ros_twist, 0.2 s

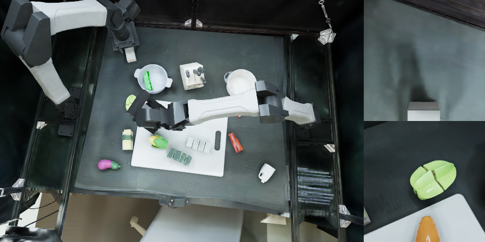R -19 132 27, 31 59 -75, 88 -47 0, 55. L 272 250 23, 25 7 -97, 28 -96 0, 55. Camera -199 12 827, 21 0 -98, 4 -100 1

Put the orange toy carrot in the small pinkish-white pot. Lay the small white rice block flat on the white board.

right_twist: {linear: {x: -0.004, y: -0.003, z: 0.000}, angular: {x: 0.00, y: 0.00, z: -0.03}}
right_gripper: {position: 0.015}
left_twist: {linear: {x: -0.005, y: 0.004, z: 0.004}, angular: {x: 0.00, y: 0.00, z: 0.00}}
left_gripper: {position: 0.016}
